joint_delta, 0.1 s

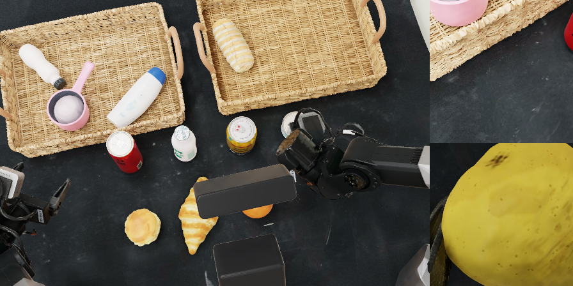R joints 51 81 -63 33 -38 39, 292 -179 104, 43 -1 -90, -4 -100 0, 70. L joints 32 68 -44 -15 -58 22, 362 321 170, 73 -49 -48, -54 -84 2, 93. Camera 72 59 1142, 28 -7 -96, -23 -97 0

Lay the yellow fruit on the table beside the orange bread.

R518475562474491522460 L500500500500500500501
